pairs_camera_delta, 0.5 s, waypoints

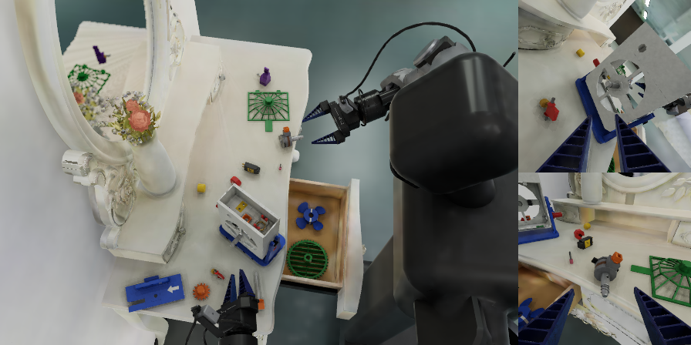R 157 -129 1312, -93 36 3, -32 -86 39, 79. L -56 255 1044, -10 -79 61, 67 -51 -55, 31. Camera 1124, 0 -49 -87

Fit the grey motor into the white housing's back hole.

R: position x=-7 y=+3 z=+6 rotation rx=-2.3 ry=+2.0 rz=+0.2 grip=+1 | L: position x=+0 y=+0 z=+0 rotation rx=+0.1 ry=-0.1 rz=-0.1 grip=+1
